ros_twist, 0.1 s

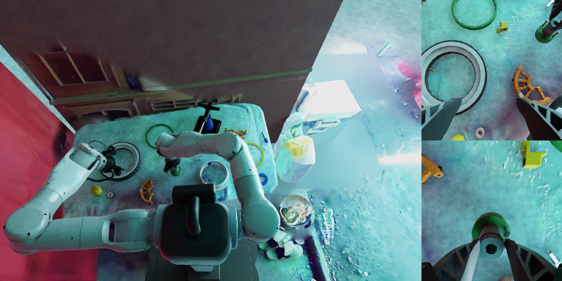R 389 121 91, 1 4 -100, 87 -48 -1, 32. L 350 379 213, 26 -22 -94, -64 -77 0, 68. Camera -169 -33 1320, 50 -3 -86, -5 -100 0

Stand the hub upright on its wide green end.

right_twist: {linear: {x: -0.004, y: 0.005, z: -0.042}, angular: {x: -0.06, y: -0.02, z: 0.06}}
right_gripper: {position: 0.017}
left_twist: {linear: {x: 0.000, y: 0.000, z: 0.000}, angular: {x: 0.00, y: 0.00, z: 0.00}}
left_gripper: {position: 0.069}
